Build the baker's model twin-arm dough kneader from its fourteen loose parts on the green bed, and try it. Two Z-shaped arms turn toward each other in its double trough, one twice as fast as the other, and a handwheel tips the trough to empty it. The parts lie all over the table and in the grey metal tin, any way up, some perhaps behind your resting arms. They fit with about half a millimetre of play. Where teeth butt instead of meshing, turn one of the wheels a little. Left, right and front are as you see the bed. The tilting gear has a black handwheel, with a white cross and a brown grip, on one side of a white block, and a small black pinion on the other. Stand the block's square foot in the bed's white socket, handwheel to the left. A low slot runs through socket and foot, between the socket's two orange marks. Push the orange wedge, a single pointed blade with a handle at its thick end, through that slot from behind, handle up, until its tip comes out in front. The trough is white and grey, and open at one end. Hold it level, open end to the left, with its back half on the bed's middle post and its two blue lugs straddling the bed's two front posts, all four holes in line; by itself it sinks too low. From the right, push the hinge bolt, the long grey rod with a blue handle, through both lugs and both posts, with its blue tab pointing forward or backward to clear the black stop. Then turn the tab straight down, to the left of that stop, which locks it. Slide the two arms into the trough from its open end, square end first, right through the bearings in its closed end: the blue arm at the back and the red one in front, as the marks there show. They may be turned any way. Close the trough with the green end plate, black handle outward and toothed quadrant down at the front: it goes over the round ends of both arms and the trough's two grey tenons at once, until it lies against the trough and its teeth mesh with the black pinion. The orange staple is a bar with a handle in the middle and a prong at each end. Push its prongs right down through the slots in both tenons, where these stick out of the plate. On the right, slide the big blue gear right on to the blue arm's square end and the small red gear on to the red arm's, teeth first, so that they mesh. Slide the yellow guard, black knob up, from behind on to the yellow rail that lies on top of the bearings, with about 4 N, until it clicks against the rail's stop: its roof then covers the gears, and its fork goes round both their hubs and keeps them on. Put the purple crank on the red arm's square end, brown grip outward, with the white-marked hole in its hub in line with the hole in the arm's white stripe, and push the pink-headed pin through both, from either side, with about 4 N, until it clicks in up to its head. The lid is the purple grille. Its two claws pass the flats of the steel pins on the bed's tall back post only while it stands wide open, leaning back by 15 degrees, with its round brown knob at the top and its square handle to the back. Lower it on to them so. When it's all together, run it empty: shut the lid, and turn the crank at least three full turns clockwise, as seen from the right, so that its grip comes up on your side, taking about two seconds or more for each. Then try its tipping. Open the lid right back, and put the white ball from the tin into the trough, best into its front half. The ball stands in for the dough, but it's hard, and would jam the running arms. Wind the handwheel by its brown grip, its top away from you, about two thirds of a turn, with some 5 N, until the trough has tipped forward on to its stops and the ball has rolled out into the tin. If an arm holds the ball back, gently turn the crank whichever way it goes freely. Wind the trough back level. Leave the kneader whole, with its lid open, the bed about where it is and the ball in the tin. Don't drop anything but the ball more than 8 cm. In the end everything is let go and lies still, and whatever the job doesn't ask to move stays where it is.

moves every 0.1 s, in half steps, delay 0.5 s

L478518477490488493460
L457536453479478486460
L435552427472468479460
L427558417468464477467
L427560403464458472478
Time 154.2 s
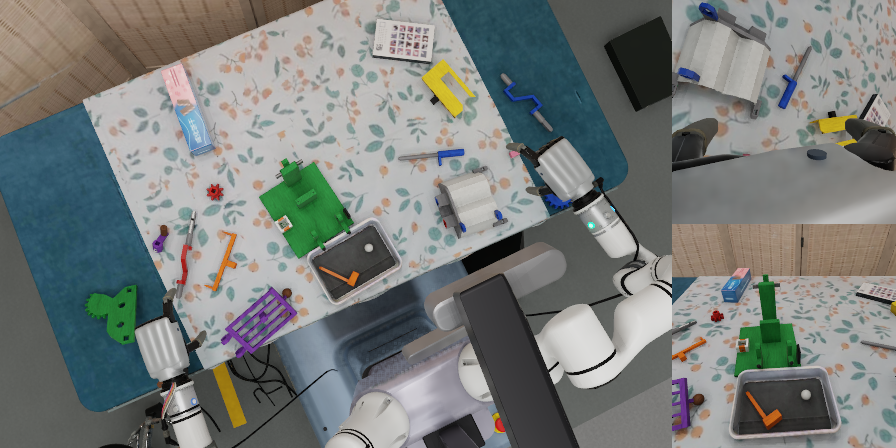C584 R595795314444581517450450571099e650727260 L423800240522580556452459578089e434727160

L432558396466454468500
L445552384468450464500
L459546376471448462500
L477542377476446458500
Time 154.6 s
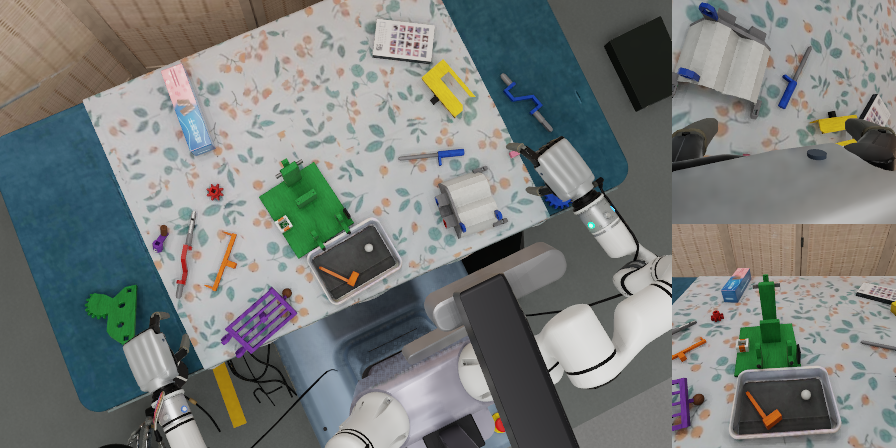C584 R595795314444581517450450571099e650727260 L411810226523586545431483570025e434721159

L489542383480444457500
L506544392487444457500
L518546401490444457500
L531542414496444455500
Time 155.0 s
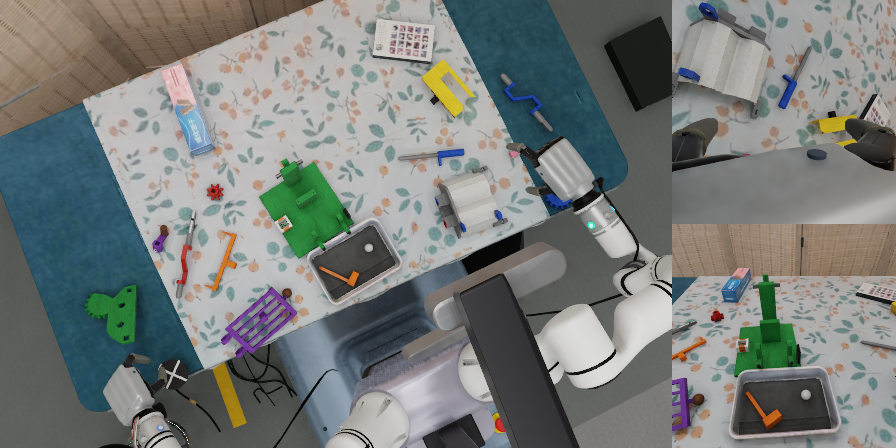C584 R595795314444581517450450571099e650727260 L401820203533587537410516541023e435713160

L536534428501444454500
L543524447505444456500
L548518464509446458500
L546516485516446458500
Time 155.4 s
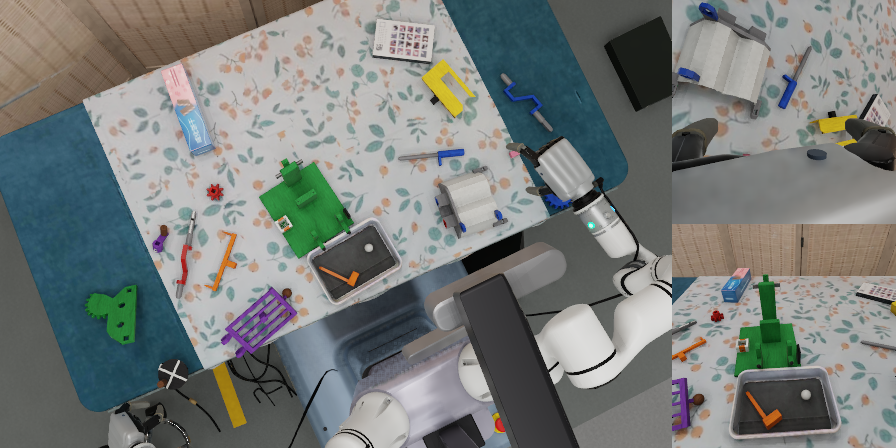C584 R595795314444581517450450571099e650727260 L402828185542580544410543507023e436709159

L542518499520446457500
L536520521527446460500
L529518536531444462500
L516508548535446464500
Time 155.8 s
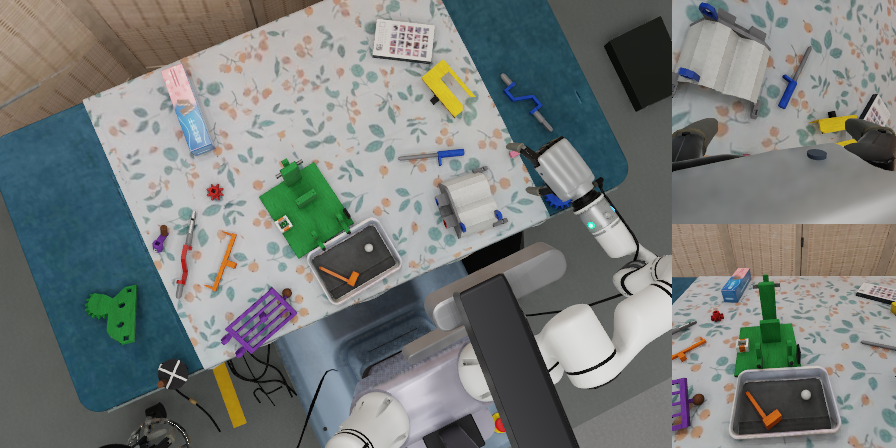C584 R595795314444581517450450571099e650727260 L410833174542564565432569476023e438711153

L505500554539448465500
L492488556541452471500
L488482557541458474500
L483482550533466480500
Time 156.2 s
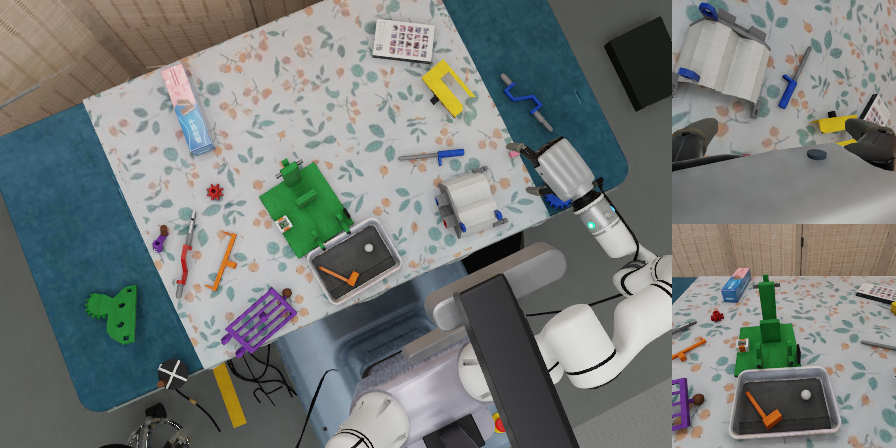C584 R595795314444581517450450571099e650727260 L417837177527540587465589470023e444719142

L485484544530470483500
L492490523516484491500
L499496506505494496500
hold
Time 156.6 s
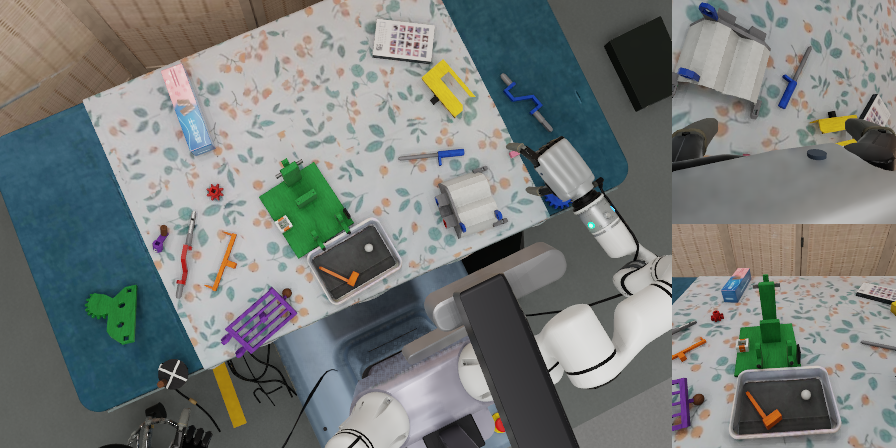C584 R595795314444581517450450571099e650727260 L415835189498508600494599492023e448731136

hold
hold
hold
hold
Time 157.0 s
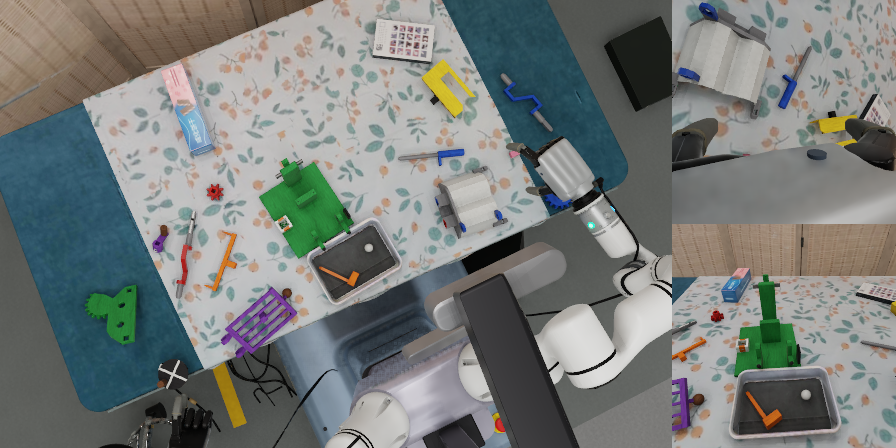C584 R595795314444581517450450571099e650727260 L414833194489499599501600501023e450735136

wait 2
L496500515
L495500526
L497500530
L499502516
L500502513
L500500513
L500500517
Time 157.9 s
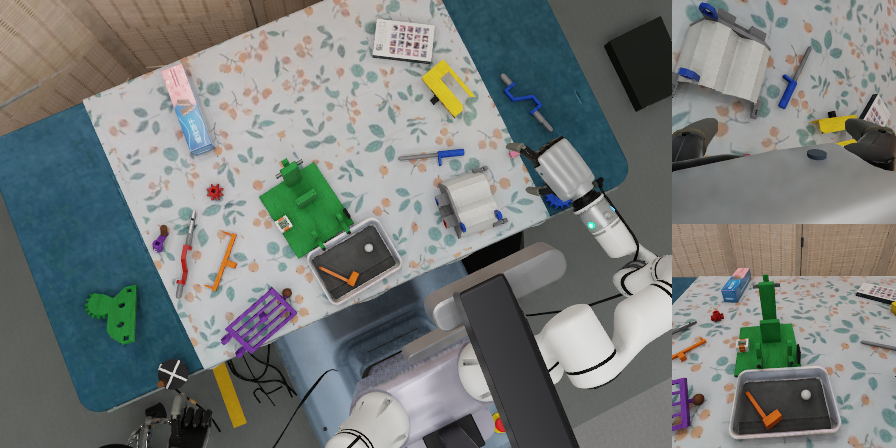C584 R595795314444581517450450571099e650727260 L413833196488499599500600501023e449735136

L499502516
L499502516
L500500513
L502500509
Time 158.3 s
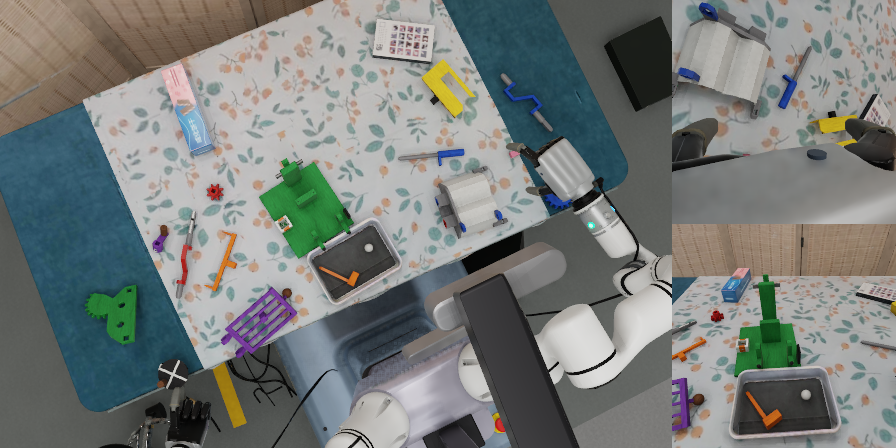C584 R595795314444581517450450571099e650727260 L413833199488499599500600501023e448735138

L502500503
L503502500500502500478
L500502500500502500478
hold
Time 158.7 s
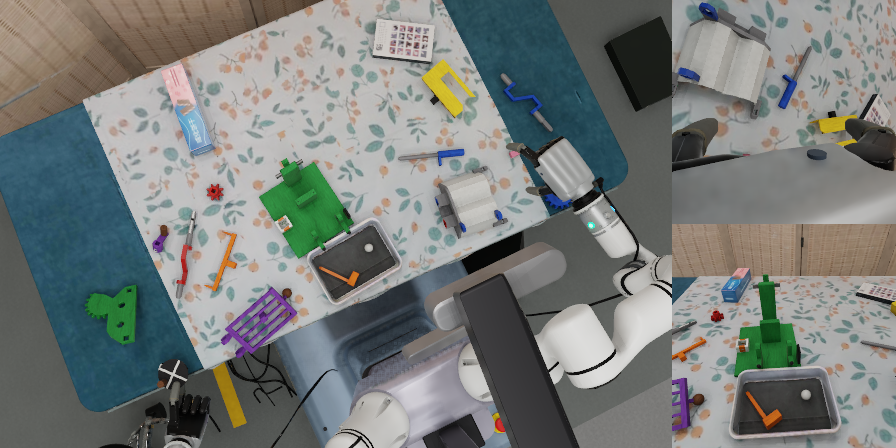C584 R595795314444581517450450571099e650727260 L412833202488499599500600501023e447735139

hold
hold
hold
hold
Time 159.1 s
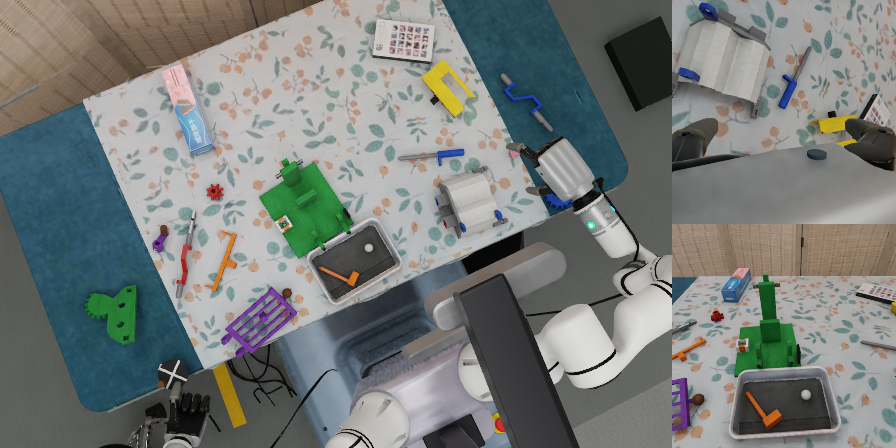C584 R595795314444581517450450571099e650727260 L412833202488499599500600501005e447735139

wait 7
L501484504
L499468508
L492462513
L485464516
L491478514
L495492506
hold
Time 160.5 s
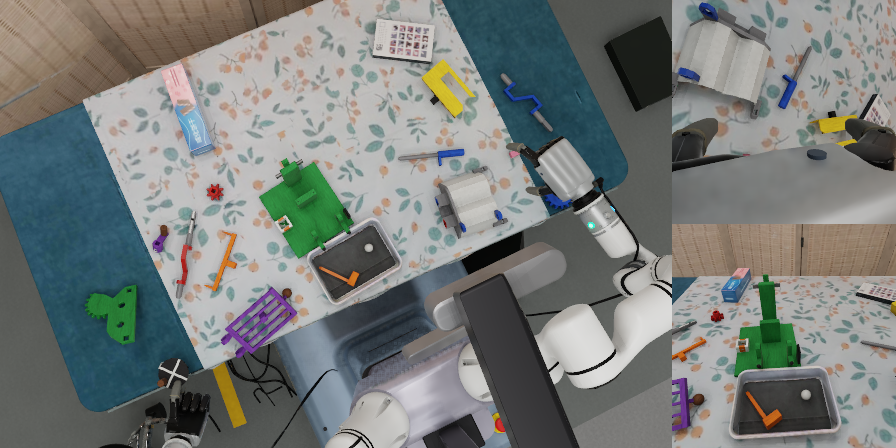C584 R595795314444581517450450571099e650727260 L413830203489499599501600501005e446733139

hold
hold
hold
hold
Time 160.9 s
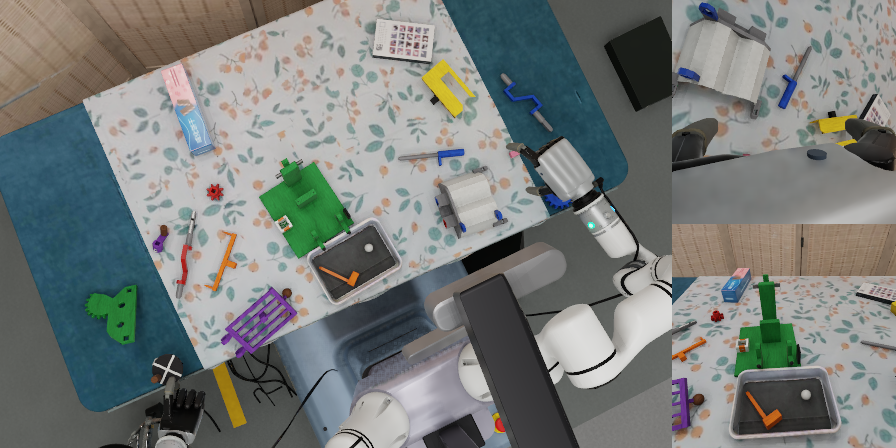C584 R595795314444581517450450571099e650727260 L411826206489499599500600501005e445727140

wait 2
L518482524502492486500
L535466549501486472500
L555452579504484459500
L562450589504480452500
L577460605507476442500
L582472616507474437500
L587482622508472434500
L588488624507472432500
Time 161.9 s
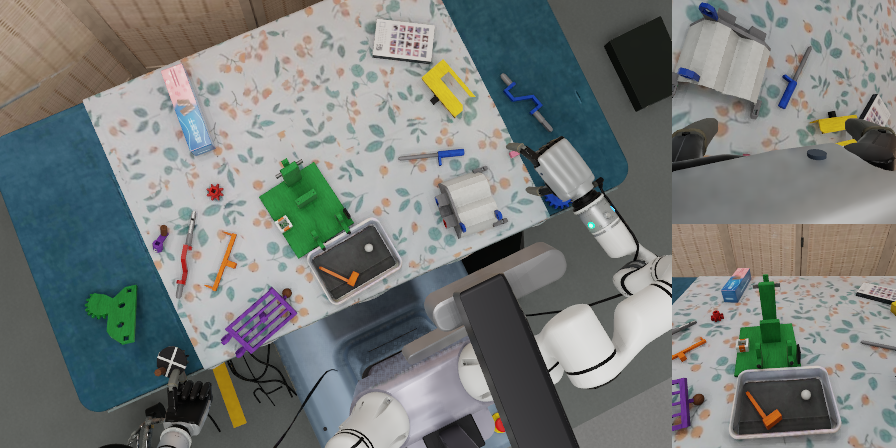C584 R595795314444581517450450571099e650727260 L416820214478501598518598503004e442723144

L590492623507472432500
L591492624508470434500
L590500623508470434500
L587504625508468431500
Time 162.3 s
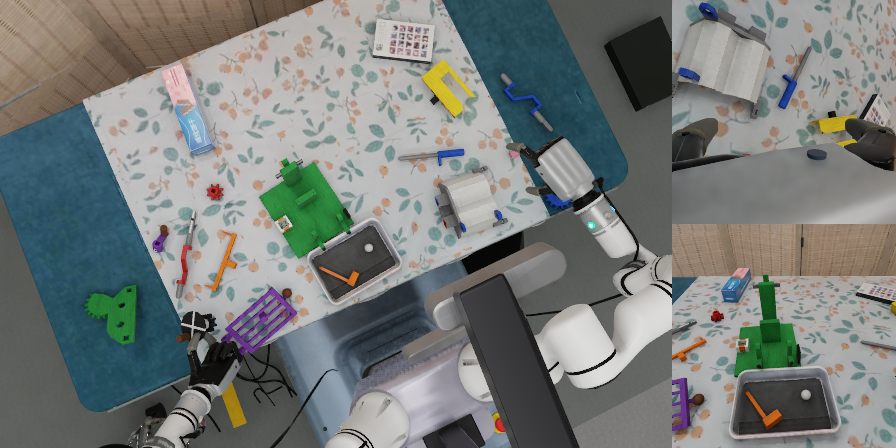C584 R595795314444581517450450571099e650727260 L431814236461511591557581515004e436721155

L578520614507470437500
L571532604507474442500
L558538584503478455500
L551532571504482462500
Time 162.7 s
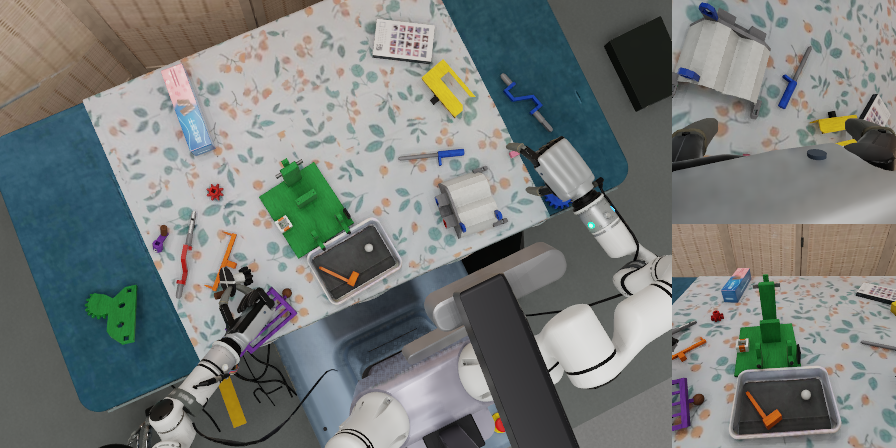C584 R595795314444581517450450571099e650727260 L449813261451529582583545533004e434733166

L529518538504490479500
L512504513502498493500
hold
hold
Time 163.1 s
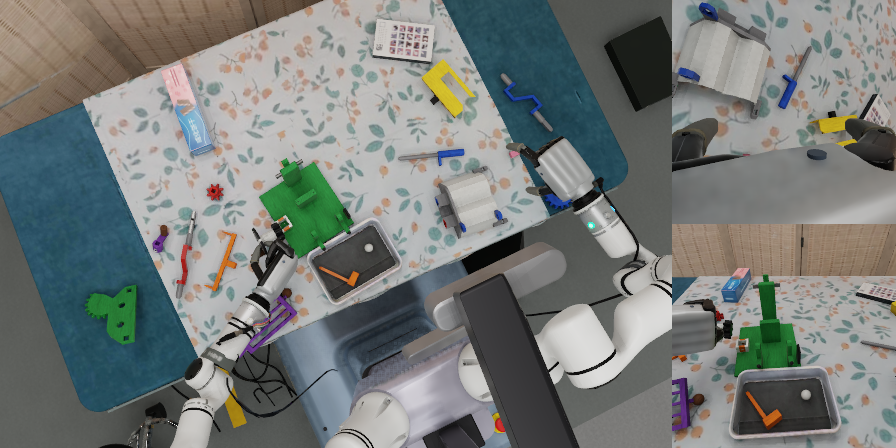C584 R595795314444581517450450571099e650727260 L462819281451547574586509551004e437751175

hold
hold
L498504501
L498508501
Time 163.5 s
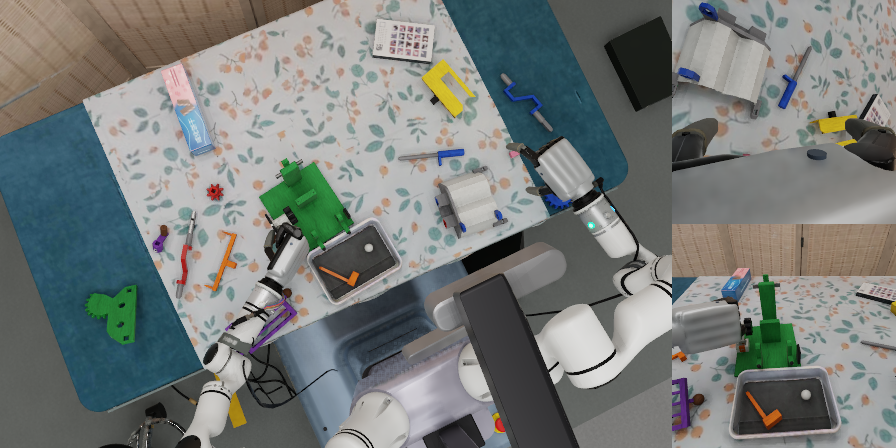C584 R595795314444581517450450571099e650727260 L466821286453550572584501554004e441759179

L503512500
L507512500
L504512499
L503510500
L503510500
L506510501
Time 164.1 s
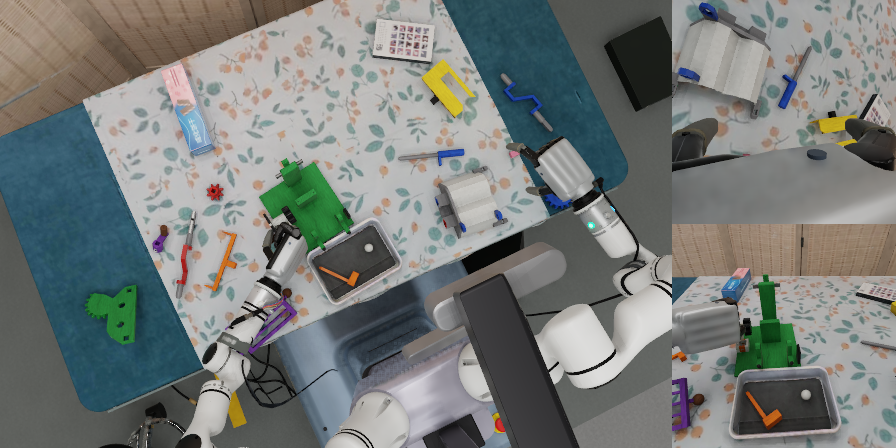C584 R595795314444581517450450571099e650727260 L465823286452550572584501555004e441759180

L506510501
L504512499
L502514499
L502516499
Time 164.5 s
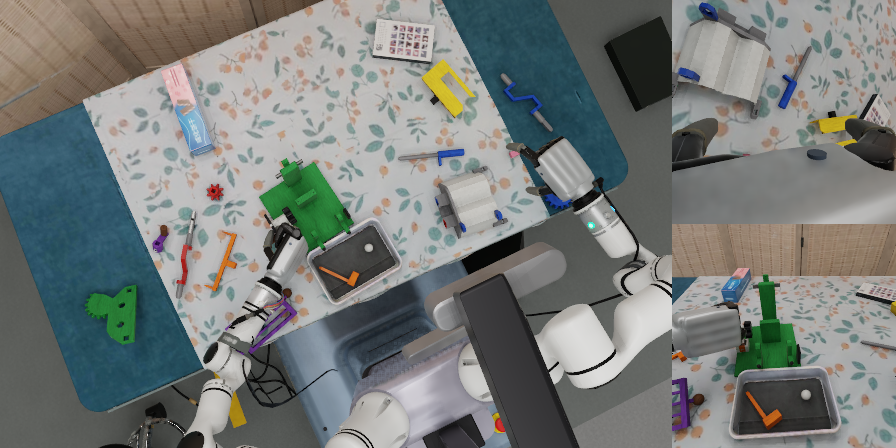C584 R595795314444581517450450571099e650727260 L465825286452550572584501555004e442761181

L500514500
L499514498
L500516497
L500500500
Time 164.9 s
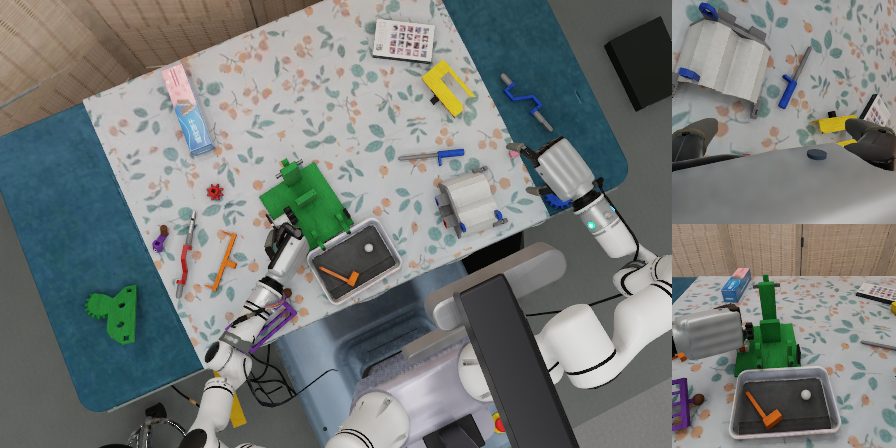C584 R595795314444581517450450571099e650727260 L466826286453550573584500554004e443762181

L500500500500500500500
hold
hold
hold
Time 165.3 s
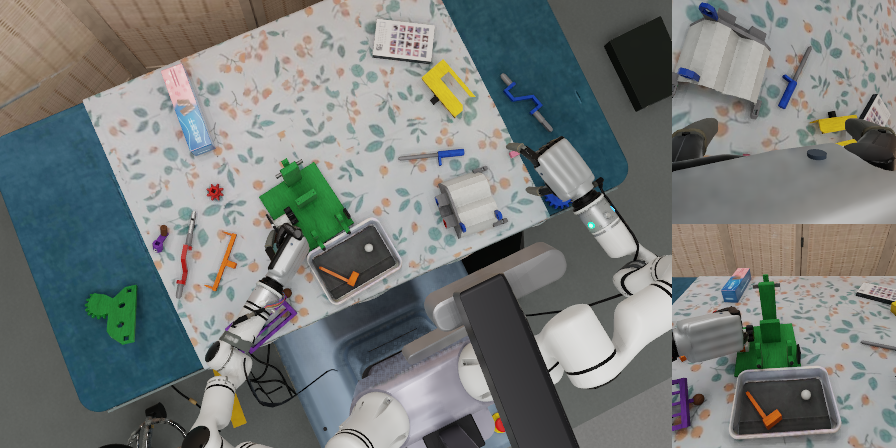C584 R595795314444581517450450571099e650727260 L466827286453549573584499554004e444763182

L502506499
L502510499498498501500
L500500500500500500500
hold
